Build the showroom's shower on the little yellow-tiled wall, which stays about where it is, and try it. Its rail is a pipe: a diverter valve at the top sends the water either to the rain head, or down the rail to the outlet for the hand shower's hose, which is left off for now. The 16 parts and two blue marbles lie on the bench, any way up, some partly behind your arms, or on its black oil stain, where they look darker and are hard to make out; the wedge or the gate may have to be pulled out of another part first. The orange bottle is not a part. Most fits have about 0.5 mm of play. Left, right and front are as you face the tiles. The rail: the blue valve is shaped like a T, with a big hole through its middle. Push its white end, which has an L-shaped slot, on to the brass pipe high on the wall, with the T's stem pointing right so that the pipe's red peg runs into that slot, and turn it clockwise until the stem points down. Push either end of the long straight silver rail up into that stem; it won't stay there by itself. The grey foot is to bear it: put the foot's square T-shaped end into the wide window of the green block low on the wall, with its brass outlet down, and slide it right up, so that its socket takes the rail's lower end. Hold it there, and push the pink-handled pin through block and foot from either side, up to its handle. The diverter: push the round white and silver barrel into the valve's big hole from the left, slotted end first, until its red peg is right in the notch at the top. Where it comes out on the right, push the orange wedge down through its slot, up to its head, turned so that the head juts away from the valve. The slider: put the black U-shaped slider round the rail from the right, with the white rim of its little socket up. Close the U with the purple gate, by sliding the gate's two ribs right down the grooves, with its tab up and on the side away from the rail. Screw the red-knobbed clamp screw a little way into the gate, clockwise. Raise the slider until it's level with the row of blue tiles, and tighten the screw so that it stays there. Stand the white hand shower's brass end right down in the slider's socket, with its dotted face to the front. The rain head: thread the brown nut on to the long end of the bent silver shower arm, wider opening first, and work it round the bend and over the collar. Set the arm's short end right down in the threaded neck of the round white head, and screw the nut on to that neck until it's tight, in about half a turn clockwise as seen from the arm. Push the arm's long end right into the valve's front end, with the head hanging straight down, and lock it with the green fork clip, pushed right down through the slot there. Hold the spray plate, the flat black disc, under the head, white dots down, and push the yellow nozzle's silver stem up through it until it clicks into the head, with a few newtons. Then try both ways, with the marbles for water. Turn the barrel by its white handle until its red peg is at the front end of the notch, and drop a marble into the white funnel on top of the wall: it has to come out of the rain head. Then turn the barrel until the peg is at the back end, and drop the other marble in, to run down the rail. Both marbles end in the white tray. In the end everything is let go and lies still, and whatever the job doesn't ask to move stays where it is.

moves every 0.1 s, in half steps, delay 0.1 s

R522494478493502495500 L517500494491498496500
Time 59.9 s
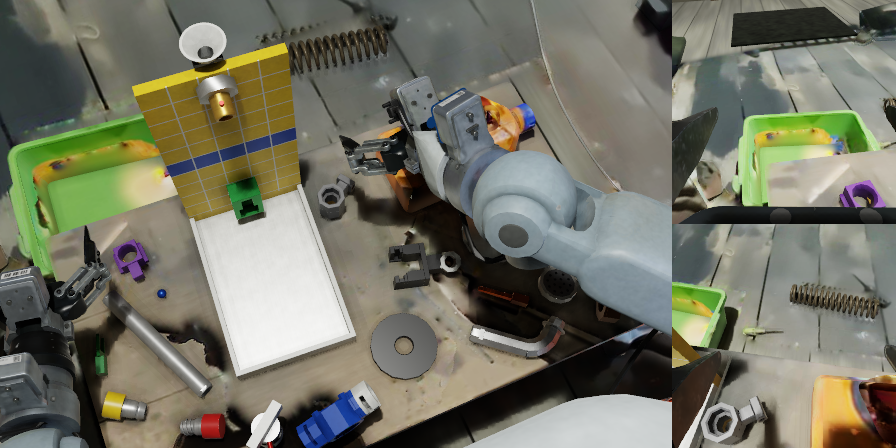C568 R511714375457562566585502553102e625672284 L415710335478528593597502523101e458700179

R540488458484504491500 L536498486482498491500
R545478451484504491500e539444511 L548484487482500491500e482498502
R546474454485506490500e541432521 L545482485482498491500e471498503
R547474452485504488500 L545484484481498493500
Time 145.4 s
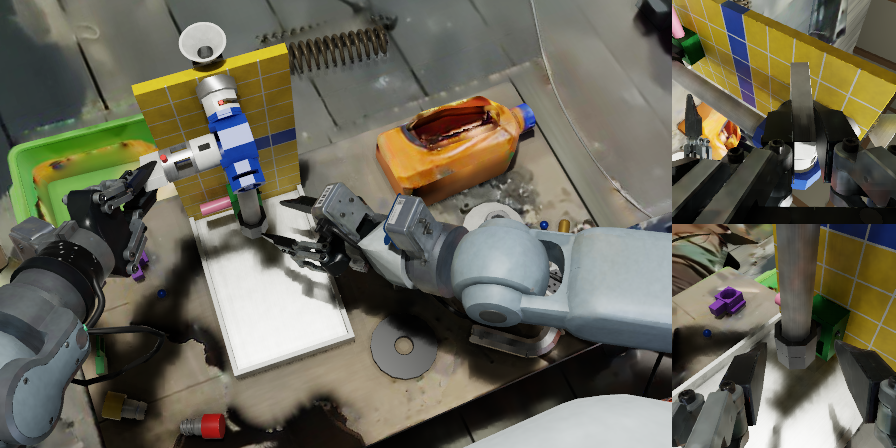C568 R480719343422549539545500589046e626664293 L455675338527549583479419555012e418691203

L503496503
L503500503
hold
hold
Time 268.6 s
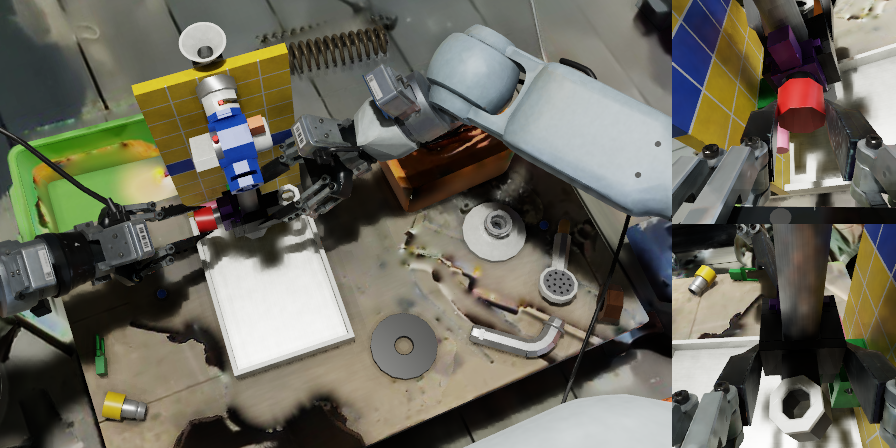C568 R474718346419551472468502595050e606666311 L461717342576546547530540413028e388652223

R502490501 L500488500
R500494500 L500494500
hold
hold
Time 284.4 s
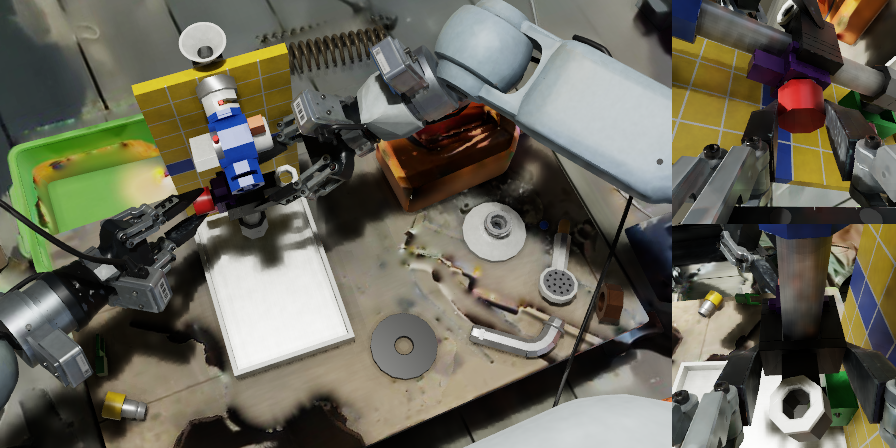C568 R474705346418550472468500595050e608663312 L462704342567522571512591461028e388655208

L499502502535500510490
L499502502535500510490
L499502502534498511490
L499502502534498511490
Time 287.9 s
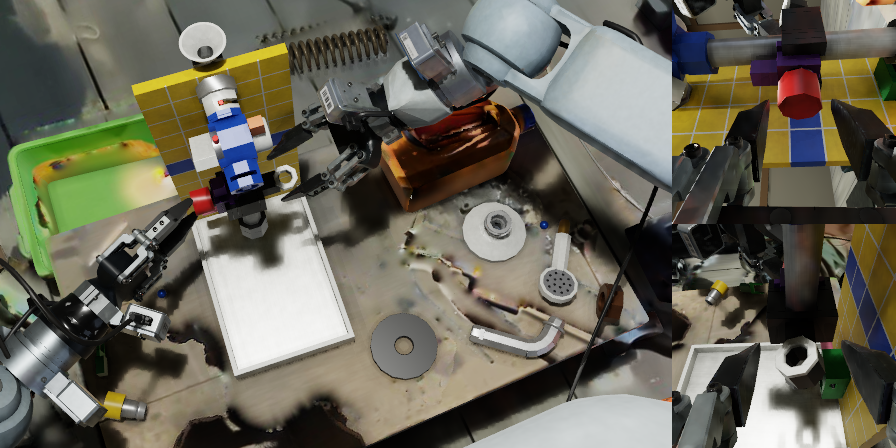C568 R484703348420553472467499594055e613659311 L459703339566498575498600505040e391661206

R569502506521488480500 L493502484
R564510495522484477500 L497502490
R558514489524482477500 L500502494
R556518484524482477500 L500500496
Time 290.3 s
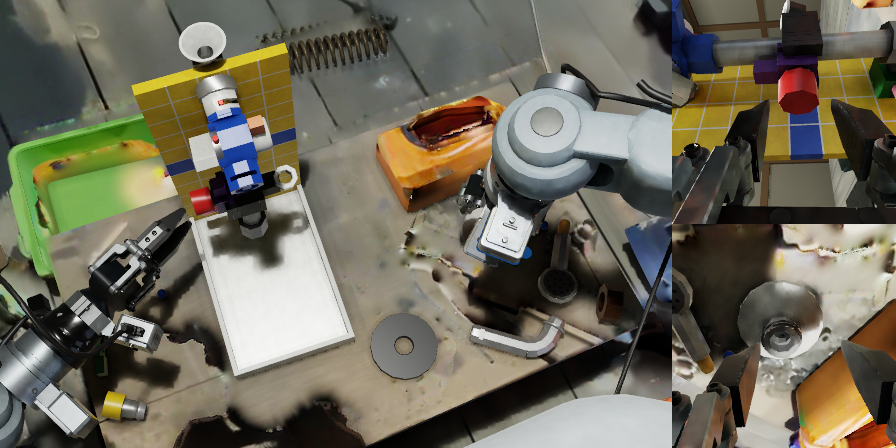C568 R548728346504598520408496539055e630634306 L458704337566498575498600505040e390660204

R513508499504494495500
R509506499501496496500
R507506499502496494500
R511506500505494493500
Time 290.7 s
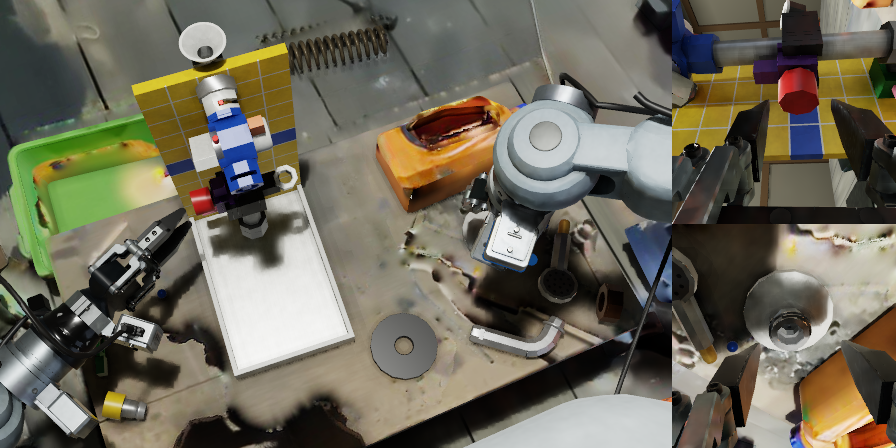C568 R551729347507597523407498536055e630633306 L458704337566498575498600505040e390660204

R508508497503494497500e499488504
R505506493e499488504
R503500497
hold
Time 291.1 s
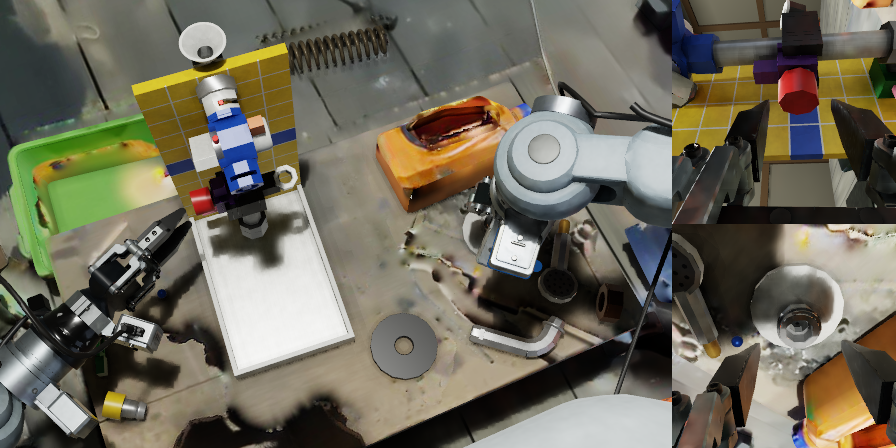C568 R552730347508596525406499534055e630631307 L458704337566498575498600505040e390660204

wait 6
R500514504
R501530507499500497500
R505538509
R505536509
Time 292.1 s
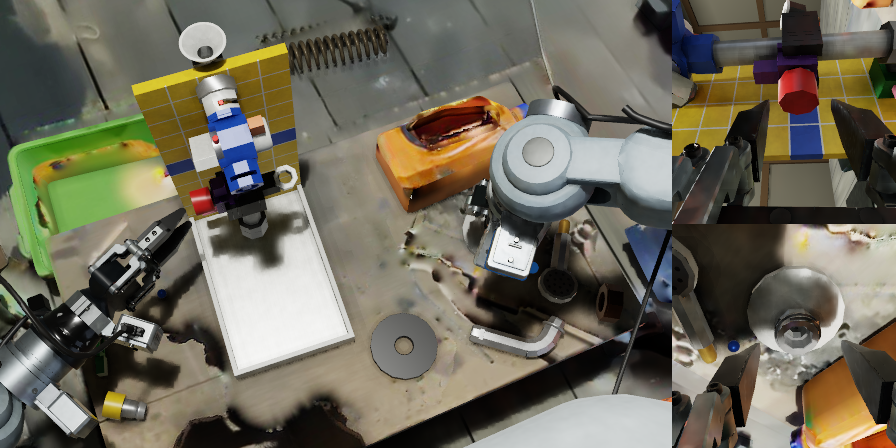C568 R552733347508597525406500533055e629632307 L458704337566498575498600505040e390660204

R508530507
R506524507
R504518506
R503512503
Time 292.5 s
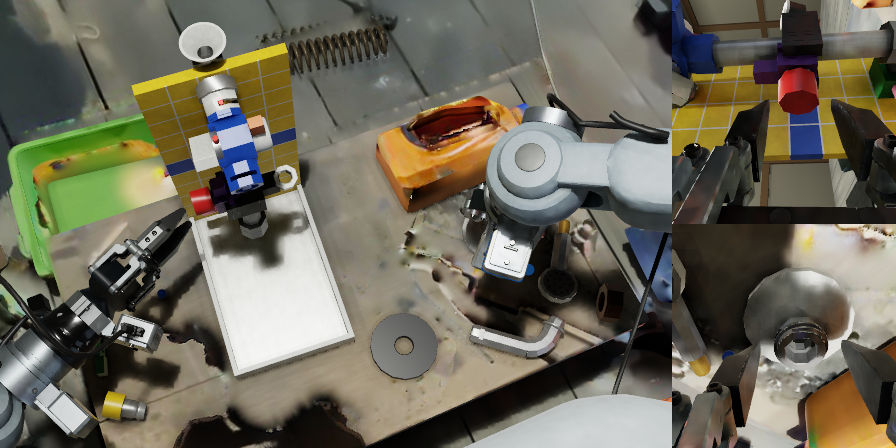C568 R553738348509597525406500533055e628634308 L458704337566498575498600505040e390660204

R501506503498502499460e495492507
R501504503500500500460e495492507
R501500507502500501460
R503500503500500500465
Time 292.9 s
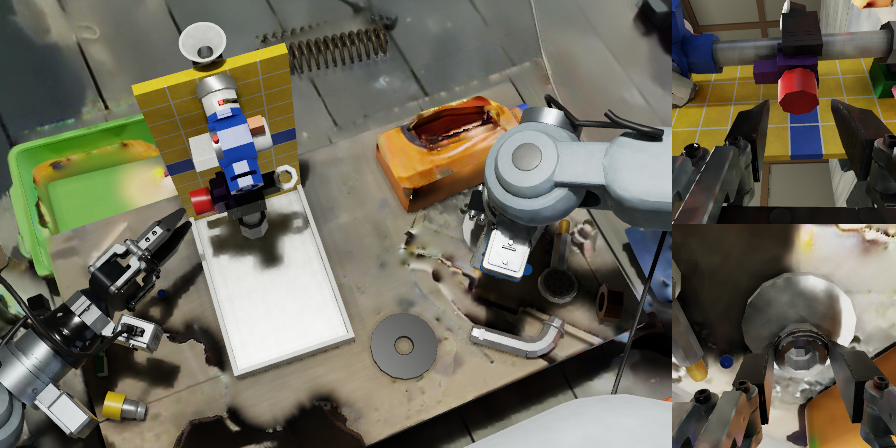C568 R553740348508597524406500534036e628633309 L458704337566498575498600505040e390660204

R504500501500500500465
R503500503500500500465
R503484503
R501468503
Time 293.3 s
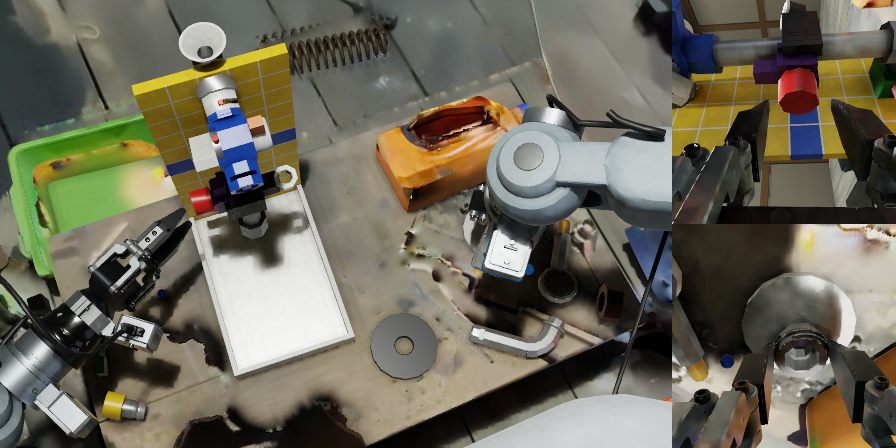C568 R553739348509597524406500534036e628633309 L458704337566498575498600505040e390660204

R499460504
R496460505
R498470506
R496480505
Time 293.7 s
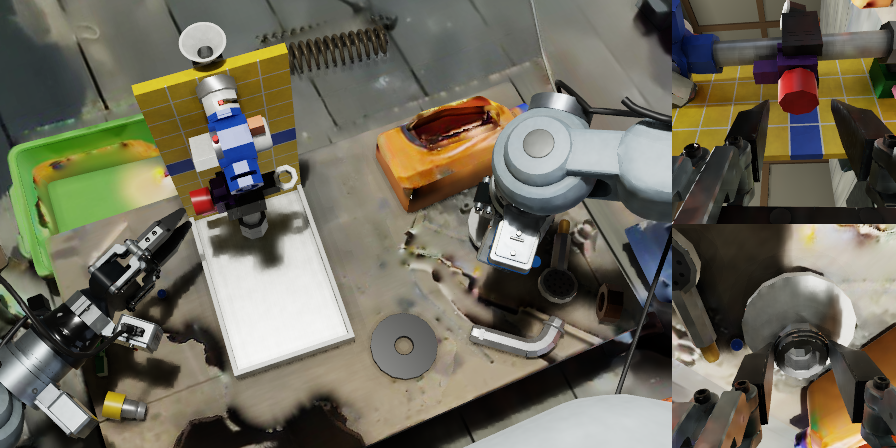C568 R553733348509597523406500534036e629631308 L458704337566498575498600505040e390660204

R499490504
R499494504
R499496504e498492506
R499496504
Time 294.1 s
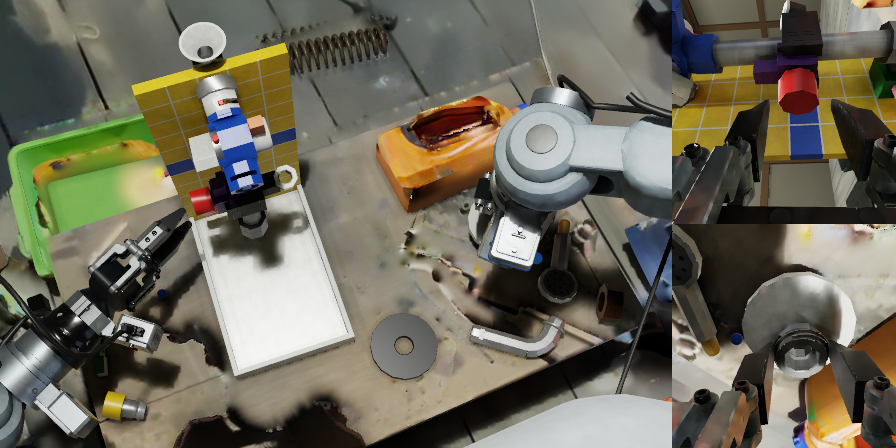C568 R553731348509597524406500534036e630630308 L458704337566498575498600505040e390660204

hold
hold
hold
R475498481496488499490
R449496465494478500490
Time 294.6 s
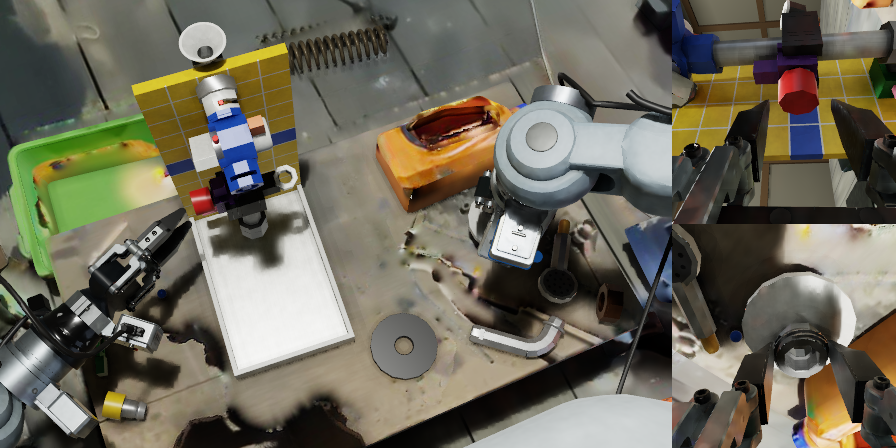C568 R553731348509597524405500532036e629629308 L458704337566498575498600505040e390660204

R449494465493478501490
R451494467494476500490
R445496465494472500490
R450496469496478500490
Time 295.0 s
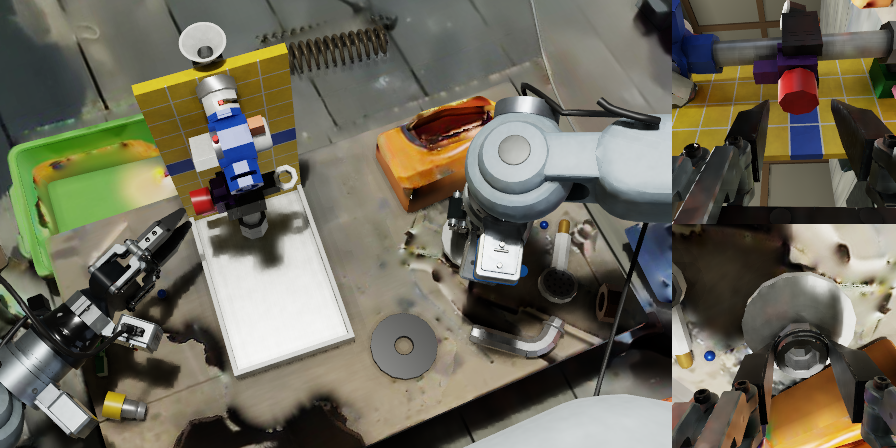C568 R542730341505598520401502516036e624630313 L458704337566498575498600505040e390660204

R452496474496478499490e463490533
R440496472494472500490e451486541
R452496481496478500490
R453498488496478499490
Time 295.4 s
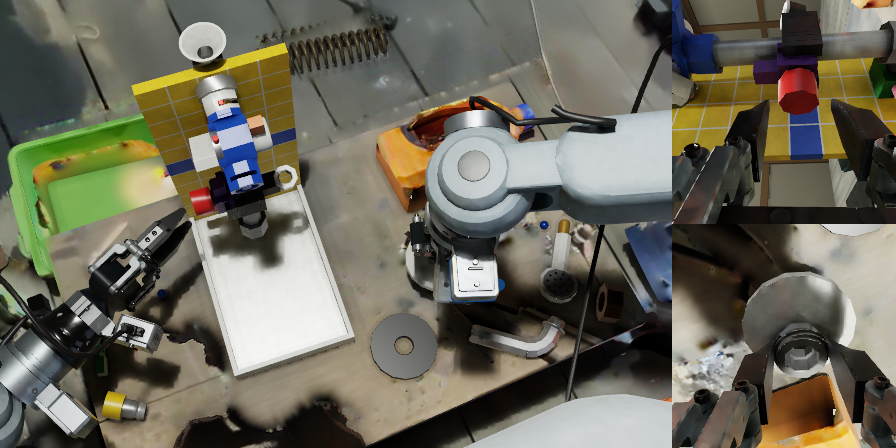C568 R531729335501599516400502498036e616630320 L458704337566498575498600505040e390660204

R442498483496472499490
R449496488498478499490
R451496489498480499490e448478533
R440496489498474499490e436472537
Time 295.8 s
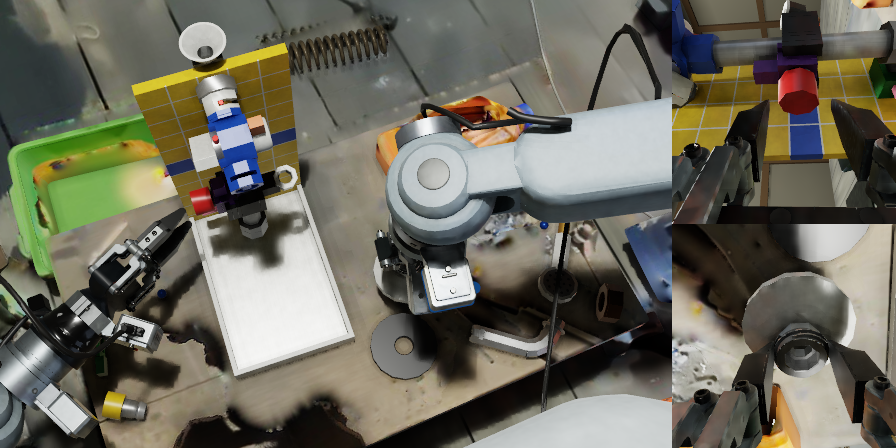C568 R520729331499599514402502481036e608630325 L458704337566498575498600505040e390660204

R453494494499478497490
R453496494498478499490
R440498489500472500490
R450498491500480500490e446478522
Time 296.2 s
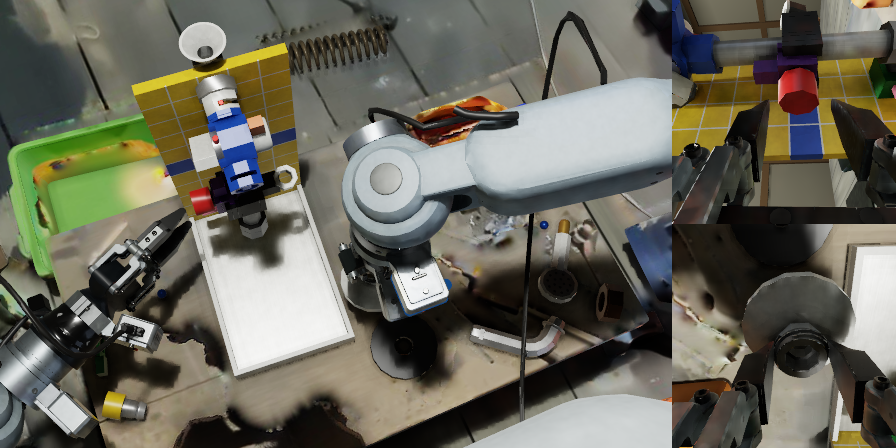C568 R509728328498599512407502464036e597626331 L458704337566498575498600505040e390660204

R449496488499480502490e445472519
R442496488502472501490
R454498490502478501490
R457504489502480501490
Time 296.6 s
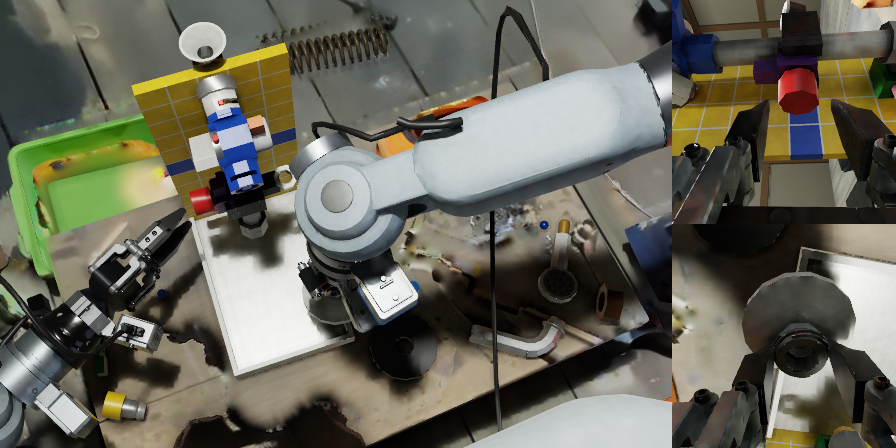C568 R498727324495599510415501448036e585623335 L458704337566498575498600505040e390660204

R453506488502478501490
R453506483501478503490e451490509
R465510490501482503490e463490507
R474510496502486501490
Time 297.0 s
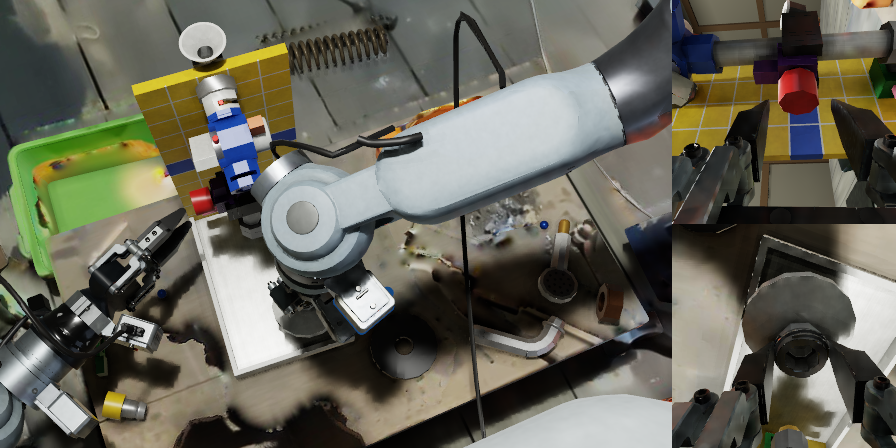C568 R489728320491599510424500435036e577623337 L458704337566498575498600505040e390660204

R480510496500488500490
R482508497500490500490
R486508499500494500490
R488508497500494500490
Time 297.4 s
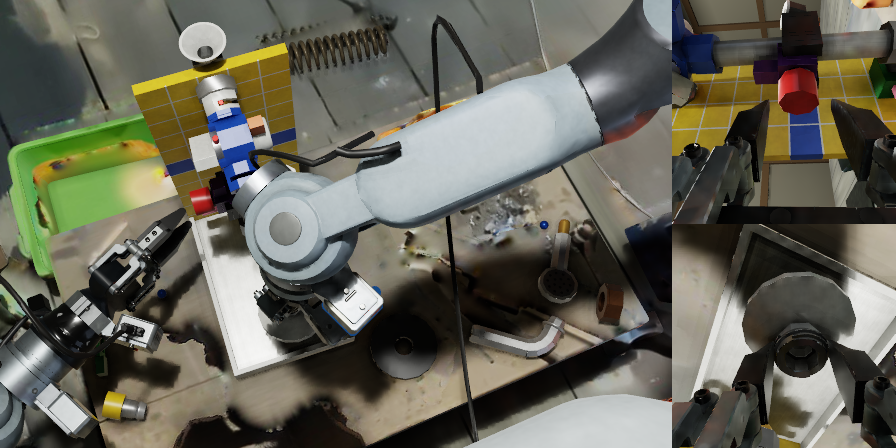C568 R485730319490599509429500429036e573623337 L458704337566498575498600505040e390660204

R490508498502494501490
R488510497502494501490
R489510496500494500490
R493508497
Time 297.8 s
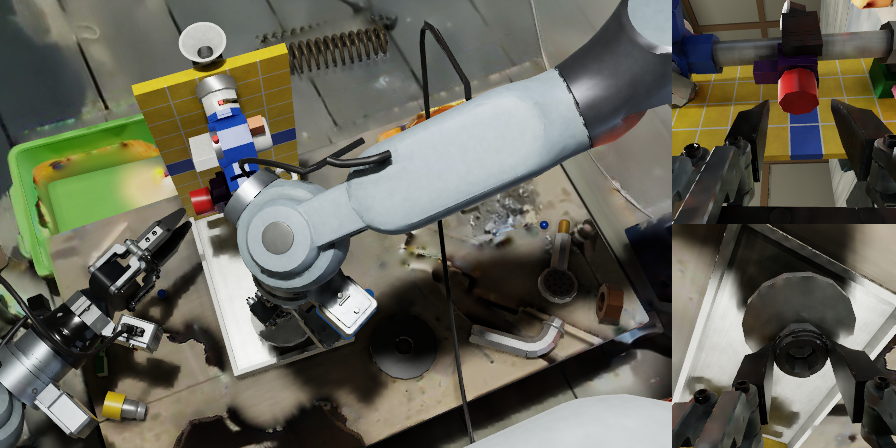C568 R483731318489599509433500426036e571624337 L458704337566498575498600505040e390660204

R497504501
hold
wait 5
R500508500507500505490
R503516499509500510490
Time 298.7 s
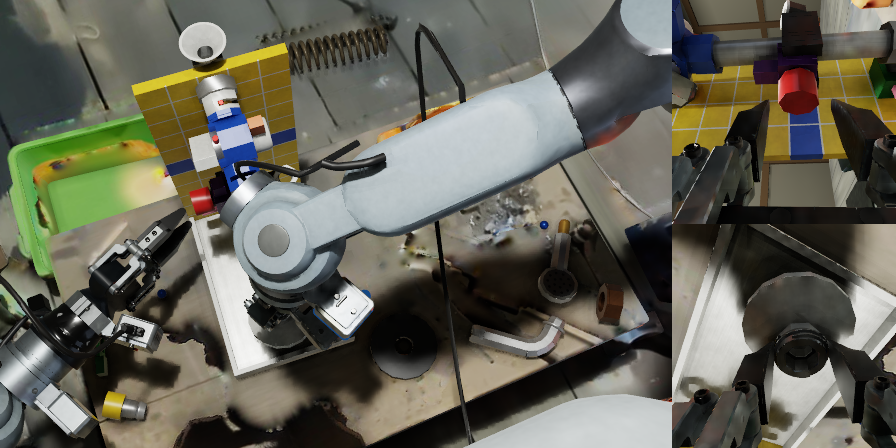C568 R482732319489599511433500426036e570625337 L458704337566498575498600505040e390660204

R510518487507498509490
R508514490506500507490
R504512491502500505490
R504514495502500505490
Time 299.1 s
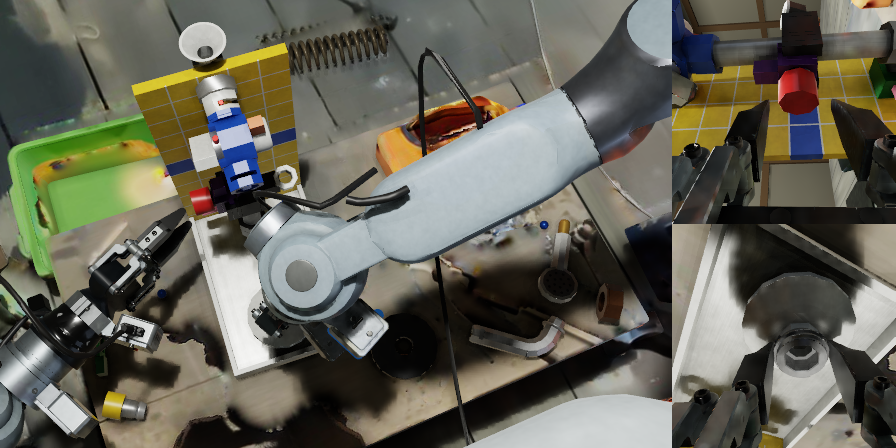C568 R482735318482597516433501426036e573627337 L458704337566498575498600505040e390660204

R506512496
R505508493
R501504496
hold
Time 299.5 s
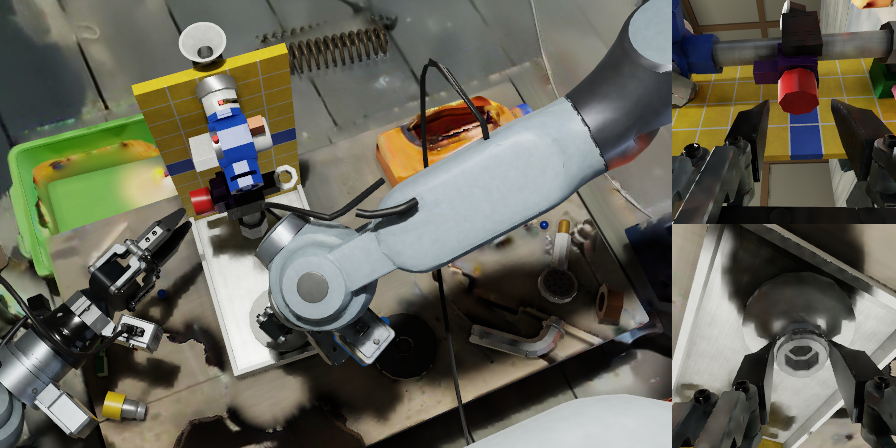C568 R483737318481597517433500426036e574629337 L458704336566498575498600505040e390660204

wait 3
R503502499502500501514
R503502499502500501513
R503502499500500500511
hold
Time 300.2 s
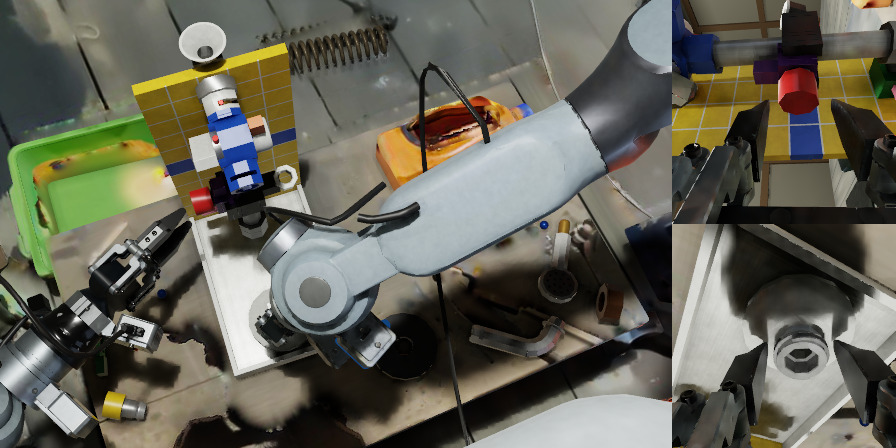C568 R483737318480596518433500426046e574629337 L458704336566498575498600505040e390660204

hold
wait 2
R506474496 L528506490509508510500
R510448491 L554512478516518519500
R509428488 L562512479518520520500
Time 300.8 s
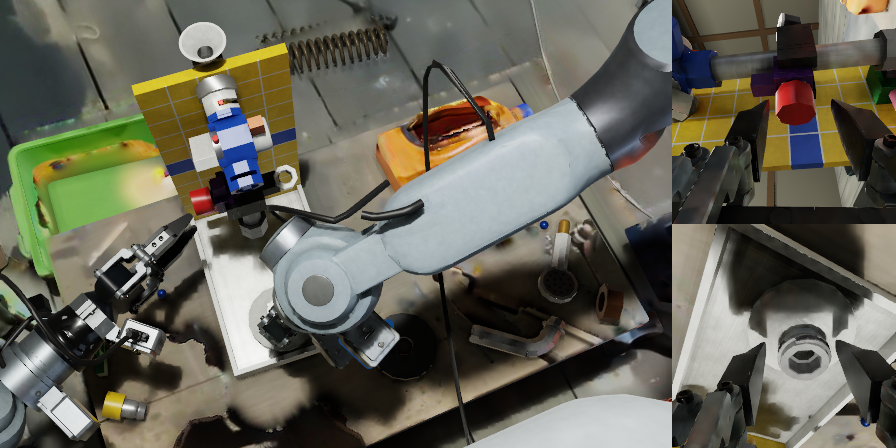C568 R484735317481597518433500426047e575628337 L461705334569498572492599509040e391661204

R511426487 L553512485519518518500
R508444490 L538510491513512511500
R508442490500498500500 L533510494511510511500
R516434487 L536510491514512514500
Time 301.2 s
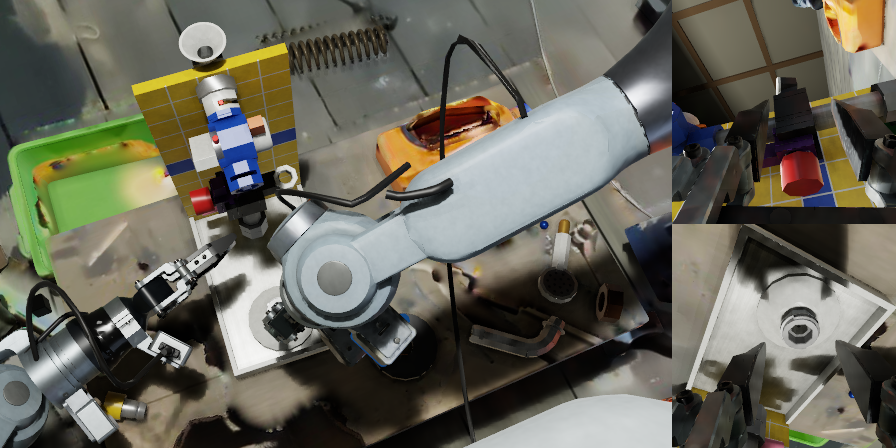C568 R487723315481597517433500426047e579621336 L471707331578500563483596522040e392663208

R513424488 L540510490514514514500
R507452492 L525504497508508507500
R507452494500498500500 L522504498508508507500
R516440487e516444491 L531510493513510511500
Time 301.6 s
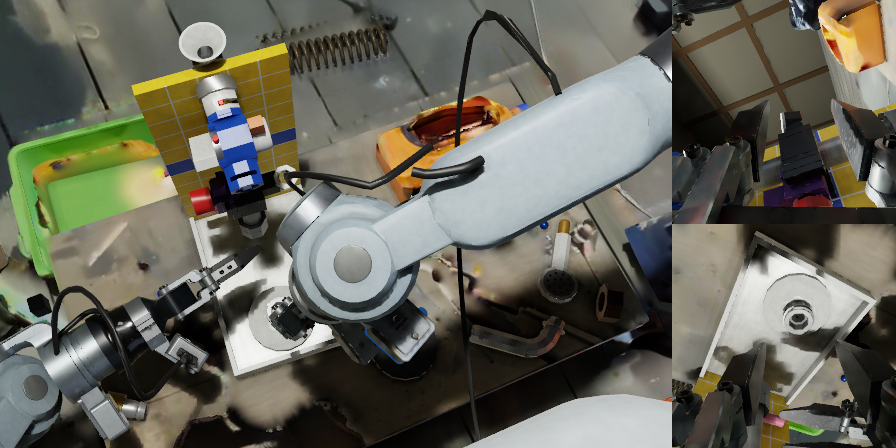C568 R490711312482597517433500425047e583614335 L478709329582502557477592531040e392664211

R513424490e520430488 L540510490515512512500
R509450495 L526506493508508507500
R511452494 L525504497508508507500
R519440486 L533508494513512511500
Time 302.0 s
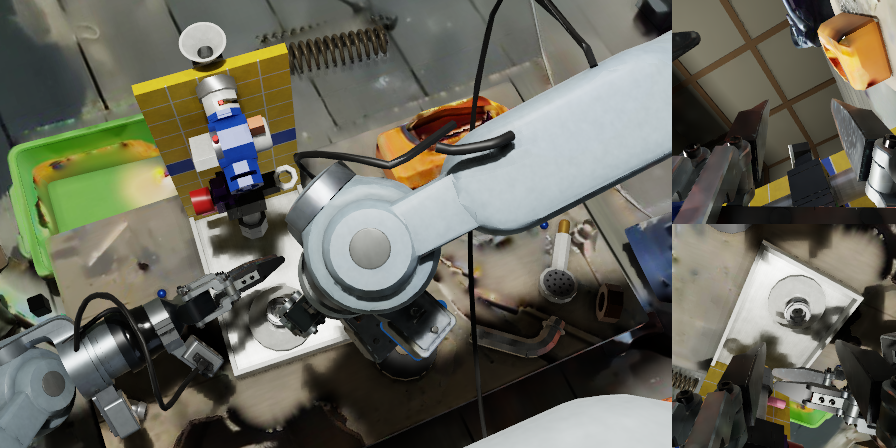C568 R493700310482597516433500425047e586604334 L484711326586504551472588539040e393665213

R518426488e529434477 L542508491515514512500
R509450493e516442481 L525506497510508508500
R512450496 L526506495510510508500
R520442487 L533510492513512511500
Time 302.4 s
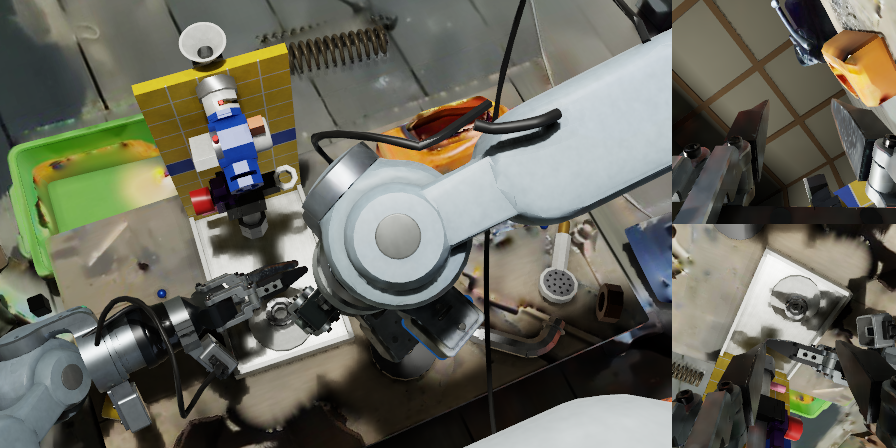C568 R496689308482597516433500425047e590595330 L490713325589507544469582549040e394666217

R518428488 L540508492515514512500
R509450493e522448472 L526504495508508507500
R509450493e521444468 L527504496508508507500e508510512
R522442487 L533510492513512511500
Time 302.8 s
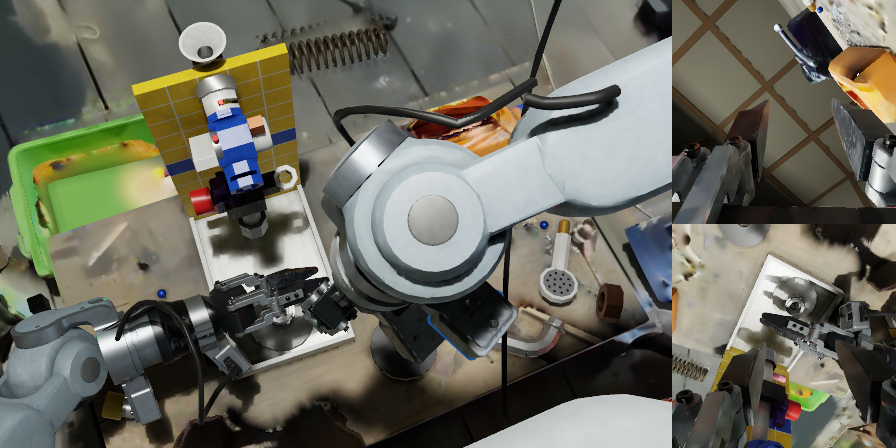C568 R499678305481597516433500425047e596587325 L496715323592511538467575557040e395666220

R522430487 L542506491515514510500
R511452494 L527502496510510506500
R509452493503500503500e526458461 L531504493510512508500
R519440484e535450449 L539512490516514515500
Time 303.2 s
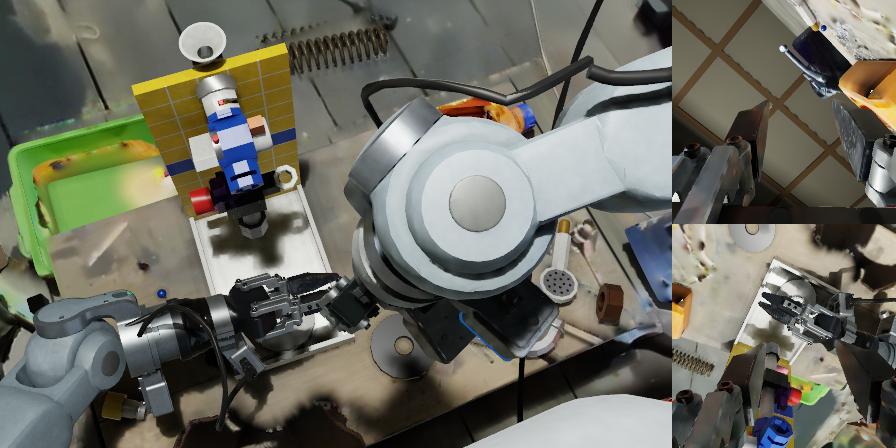C568 R503668302482597516433500425047e601580319 L502717321594515531467568566040e396668223

R518442492 L540508492515514512500
R510458496 L546508488516516513500
R509464495504500501500 L553514485521520517500
R503476499e514474471 L561514481523522518500
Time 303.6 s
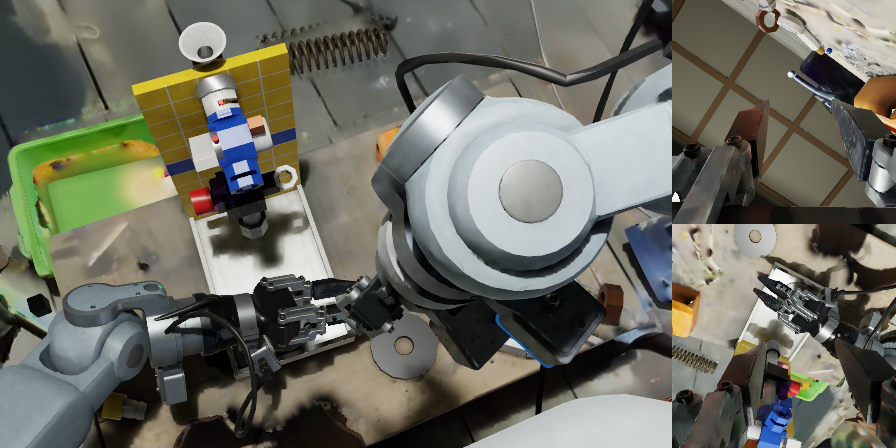C568 R507658300482597517433500425047e606573312 L510720318595523523468555577040e398668229

R499490502e508474473 L561514483523522518500
L558514484523522518500
L560514485523524518500
L558514484523524518500
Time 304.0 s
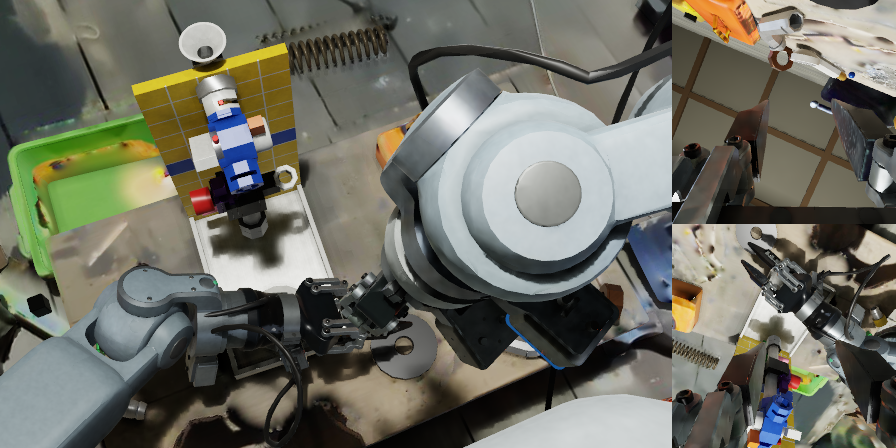C568 R507656300481597518433500426047e608570309 L521725314594533512475537589040e401669237

Re501486486 L558516484523522518500
Re502484484 L556516484523522518500
L556516484523524518500
L553516487523524518500
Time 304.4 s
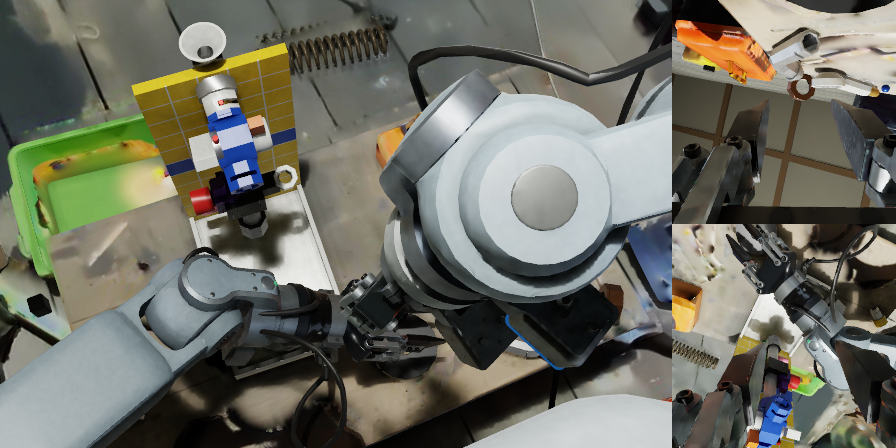C568 R507656300481597518433500425047e608568307 L532729311589545504487519597040e405668246

L552516488521524517500
L549516490521526517500
L543516494519524516500
Re503490488 L524512499511514511500
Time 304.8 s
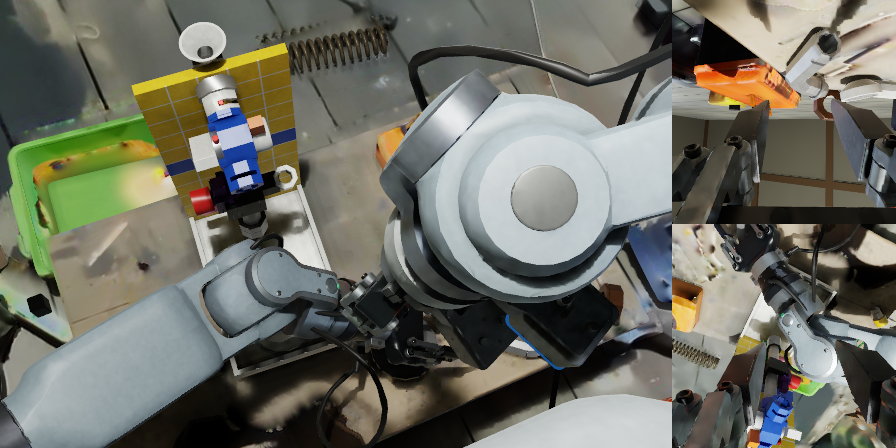C568 R507656300481597518433500425047e608568307 L543732308583555496503502600040e411667257

Re503488488 L518510503512514509500
L517514507513516511500
L524508505511516511500e527468552
L513506505508508507500e515468538
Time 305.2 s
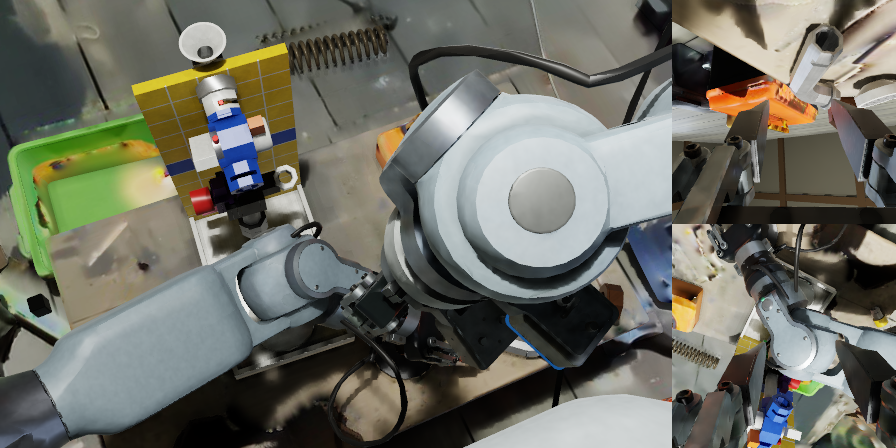C568 R507656300481597518433501425047e608566305 L547735308578562492514495599040e416664264

L508508507508508507500
L509508504506510507500
L515506506508512507500
L510508508508512507500e522468537
